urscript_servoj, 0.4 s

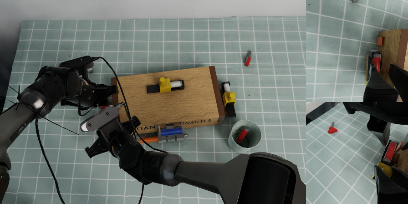R joints 73 116 -70 -84 25 103, 259 149 73, 61 46 -65, 60 -80 0, 15. L joints -19 97 -58 -11 41 -22, 324 162 77, 21 -18 -96, 12 -97 21, 26. Camera 3 0 849, 38 3 -93, 0 -100 -3
servoj([1.2731, 2.0276, -1.2180, -1.4649, 0.4300, 1.7930]) # right
rq_move(217) # right
servoj([-0.3349, 1.6897, -1.0094, -0.1907, 0.7118, -0.3877]) # left
rq_move(188) # left

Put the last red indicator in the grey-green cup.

rq_move(255) # right
servoj([-0.3436, 1.7426, -0.9717, -0.2124, 0.6296, -0.3637]) # left
rq_move(186) # left
